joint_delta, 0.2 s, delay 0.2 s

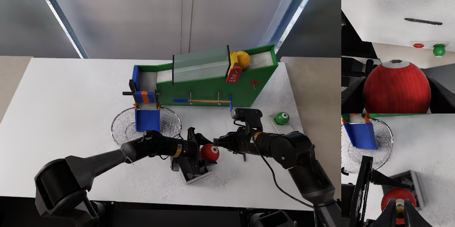R joints 23 63 -62 19 64 10, 226 -139 277, 35 42 -84, 19 -91 -37, 9. L joints -51 96 -55 90 -32 102, 208 -107 186, 6 -85 -53, 99 12 -9, 65. Camera 3 0 875, 46 5 -89, 6 -100 -2

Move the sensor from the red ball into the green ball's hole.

R469506506508499476491 L500498500498500500488
